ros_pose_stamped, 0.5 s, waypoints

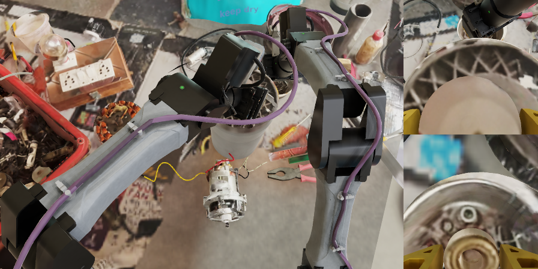R 536 -221 48, 41 6 -91, 5 -100 -4, 37. L 367 -91 234, 60 -37 -71, -53 -85 0, 68. Camera -5 -9 784, 44 -1 -90, -5 -100 -2
right_pose: {position: {x: 0.5365, y: -0.2213, z: 0.0482}, orientation: {x: -0.978, y: -0.020, z: -0.208, w: 0.026}}
right_gripper: {position: 0.0367}
left_pose: {position: {x: 0.3674, y: -0.0910, z: 0.2343}, orientation: {x: 0.889, y: -0.255, z: 0.367, w: 0.104}}
left_gripper: {position: 0.0685}

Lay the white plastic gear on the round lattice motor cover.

right_pose: {position: {x: 0.5430, y: -0.2250, z: 0.0435}, orientation: {x: -0.976, y: -0.017, z: -0.215, w: 0.013}}
right_gripper: {position: 0.0210}
left_pose: {position: {x: 0.3700, y: -0.1008, z: 0.2334}, orientation: {x: 0.883, y: -0.262, z: 0.373, w: 0.111}}
left_gripper: {position: 0.0532}
